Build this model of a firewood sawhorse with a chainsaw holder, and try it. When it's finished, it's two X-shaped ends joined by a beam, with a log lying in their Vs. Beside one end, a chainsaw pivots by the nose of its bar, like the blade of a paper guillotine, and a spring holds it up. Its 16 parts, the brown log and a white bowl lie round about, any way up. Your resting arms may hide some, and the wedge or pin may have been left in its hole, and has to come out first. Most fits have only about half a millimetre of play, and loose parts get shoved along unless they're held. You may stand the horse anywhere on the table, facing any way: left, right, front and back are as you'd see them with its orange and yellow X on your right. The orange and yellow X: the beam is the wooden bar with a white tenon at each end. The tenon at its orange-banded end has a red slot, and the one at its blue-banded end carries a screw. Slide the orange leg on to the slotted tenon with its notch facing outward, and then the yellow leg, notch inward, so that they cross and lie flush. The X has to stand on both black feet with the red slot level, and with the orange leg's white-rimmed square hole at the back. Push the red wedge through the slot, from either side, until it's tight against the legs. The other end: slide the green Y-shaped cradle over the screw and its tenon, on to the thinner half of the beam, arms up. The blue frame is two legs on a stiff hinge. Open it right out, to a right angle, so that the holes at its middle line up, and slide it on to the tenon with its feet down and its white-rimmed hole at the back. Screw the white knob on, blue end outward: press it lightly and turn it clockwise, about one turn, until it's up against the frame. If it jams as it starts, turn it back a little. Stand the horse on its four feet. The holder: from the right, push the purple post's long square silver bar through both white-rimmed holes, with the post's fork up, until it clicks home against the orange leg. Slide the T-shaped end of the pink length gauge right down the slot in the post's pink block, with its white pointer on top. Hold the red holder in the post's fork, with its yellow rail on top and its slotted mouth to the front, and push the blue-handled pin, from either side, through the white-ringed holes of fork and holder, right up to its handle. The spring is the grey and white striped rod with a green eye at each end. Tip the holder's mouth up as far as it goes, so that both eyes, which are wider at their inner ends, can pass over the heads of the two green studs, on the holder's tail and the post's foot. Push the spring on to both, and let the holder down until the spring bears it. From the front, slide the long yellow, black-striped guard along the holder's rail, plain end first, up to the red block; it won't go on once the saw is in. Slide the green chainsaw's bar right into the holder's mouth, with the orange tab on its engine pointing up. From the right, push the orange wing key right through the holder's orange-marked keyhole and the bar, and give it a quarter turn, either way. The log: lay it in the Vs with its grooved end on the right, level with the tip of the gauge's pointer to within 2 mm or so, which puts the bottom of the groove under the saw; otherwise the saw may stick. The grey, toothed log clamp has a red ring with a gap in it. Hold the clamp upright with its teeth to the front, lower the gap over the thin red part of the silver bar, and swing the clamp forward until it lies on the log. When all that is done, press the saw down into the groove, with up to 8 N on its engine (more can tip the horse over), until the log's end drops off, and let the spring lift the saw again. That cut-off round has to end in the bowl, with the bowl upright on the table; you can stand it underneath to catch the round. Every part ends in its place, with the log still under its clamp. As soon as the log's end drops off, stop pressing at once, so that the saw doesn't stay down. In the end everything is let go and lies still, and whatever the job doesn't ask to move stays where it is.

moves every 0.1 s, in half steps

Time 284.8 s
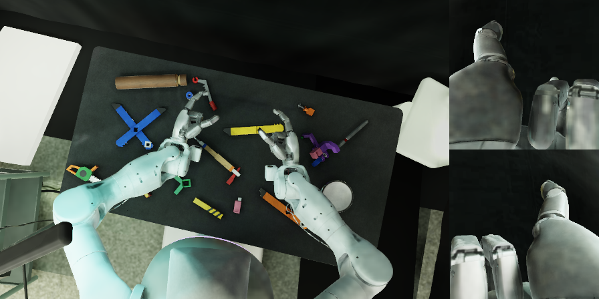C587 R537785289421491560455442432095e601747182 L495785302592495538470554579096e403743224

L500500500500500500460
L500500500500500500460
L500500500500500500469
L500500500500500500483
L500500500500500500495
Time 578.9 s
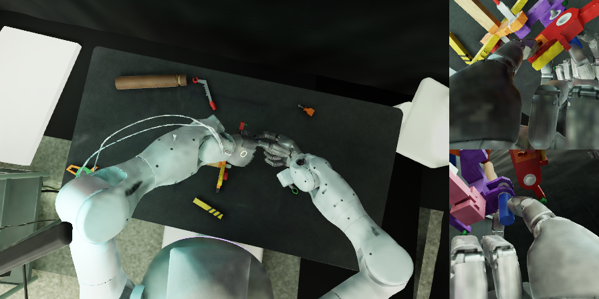C587 R527787276401497516497406466014e605726191 L514773269498596526599506485013e439676236

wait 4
L503502500
L506504499500500497491
L505504497499500494491
L505504497
L504502498
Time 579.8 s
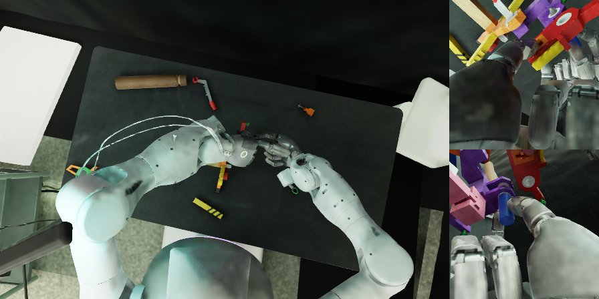C587 R527787276401498516497406466014e605726191 L515774269500596526599504485012e439677236

L504502498500500497491
L507504498499500494491
L507506498
L505504497501500496491
L504502498
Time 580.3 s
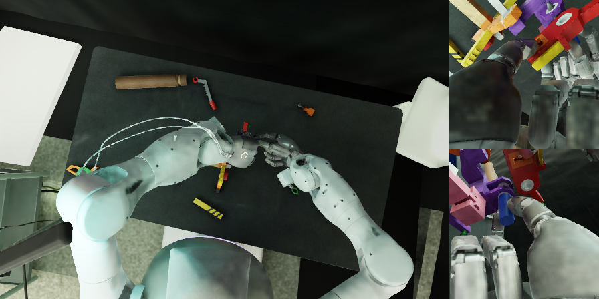C587 R527787276401498516497406466014e605726191 L516775269504596527599500485012e439678237

hold
hold
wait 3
L500502497498502499491
L500506497
L500508500
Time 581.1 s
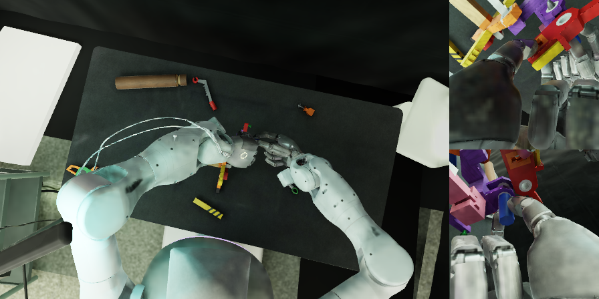C587 R527787276401498516497406466014e605726191 L516775268505596526599499484012e439678237

L500508500
L500508500
L500500500
L500500500
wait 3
L498504499
L497508497497500503491
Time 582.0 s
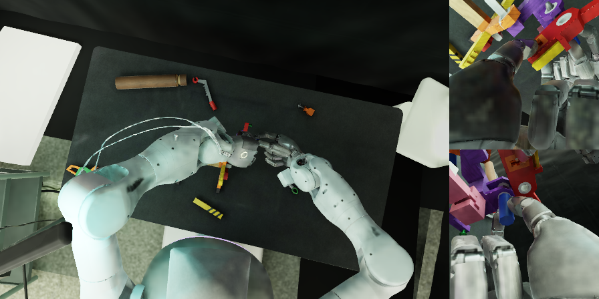C587 R527787276401498516497406466013e605726191 L517776269505596526599499484012e439679237

L497510497
L500500500500500500491
L500500500
hold
hold
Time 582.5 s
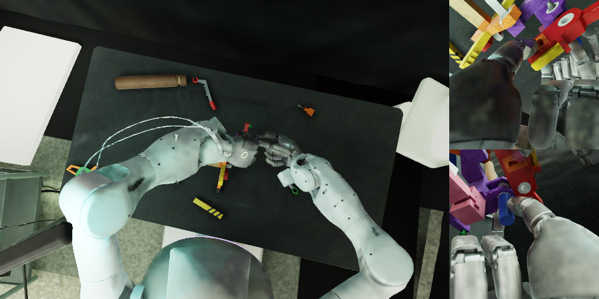C587 R527787276401498516497406466013e605726191 L517777269505597526599499484012e439679237

hold
L497498500494500501491
L496492502490498502491
L497496500493500502491
hold
hold
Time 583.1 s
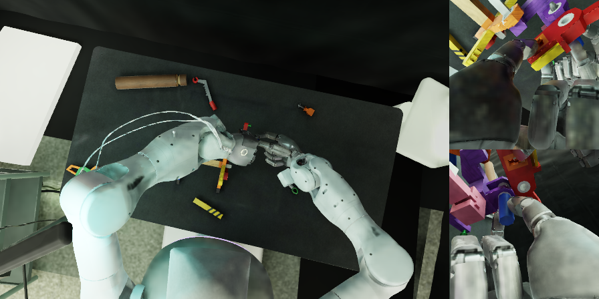C587 R527787276401498516497406466013e605726191 L516776269504598521599500485012e439680238

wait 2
L500502500
L500506500500498497491
L501506498
L498506499
L500508500500500497491
L500506500
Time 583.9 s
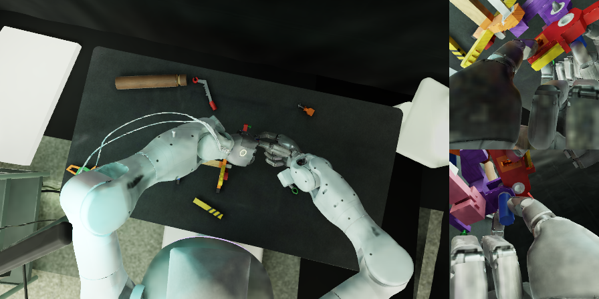C587 R527787276401498516497406466013e605726191 L516778268505598520599498485012e439681238

hold
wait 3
R504500498
R507500498
R508500499
R508500499
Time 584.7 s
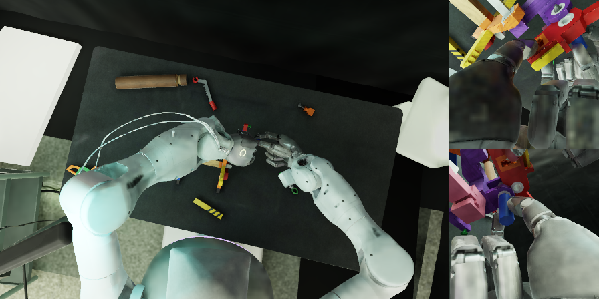C587 R528787276401498516497406466013e605725190 L516778268506598520599497485012e439682238

R508500499
R510500498
R510500498
R508500499
R506500499
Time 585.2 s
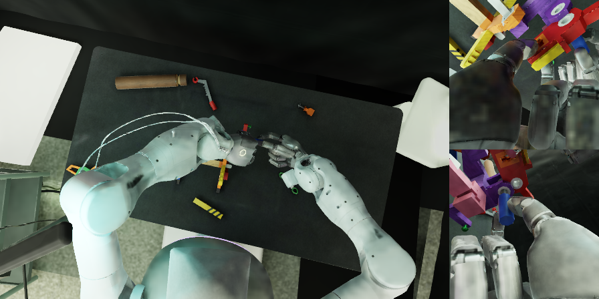C587 R530787276401498516497406466013e606725189 L516778268506598520599497485012e439681238

hold
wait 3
R504500498
R507500498
R507500498
R507500498
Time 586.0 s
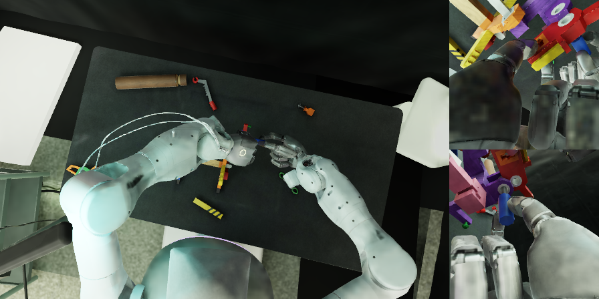C587 R532787275401498516497406466013e607725189 L516778268506598520599497485012e439681238

R507500498
R507500498
R507500498
R507500498
R507502498
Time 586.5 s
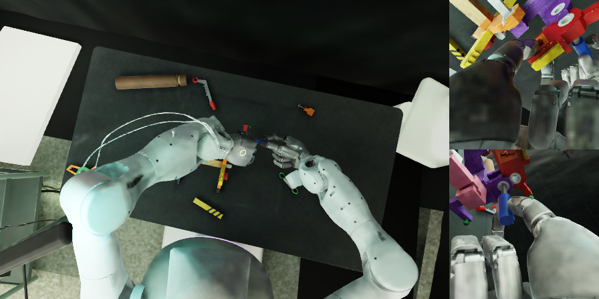C587 R534787275401498516497406466013e607725188 L516778268506598520599497485012e439681238

R507502498
R507500498
R507500498
R507500498
hold
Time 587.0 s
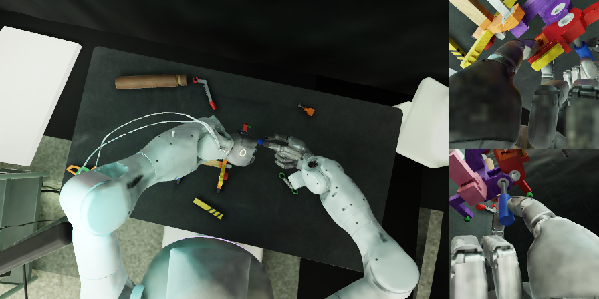C587 R536787274401498516497406466013e608725187 L516778268506598520599497485012e439682238

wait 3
L500502500
L500506500
L500508500
L500508500500500497491
L501508498
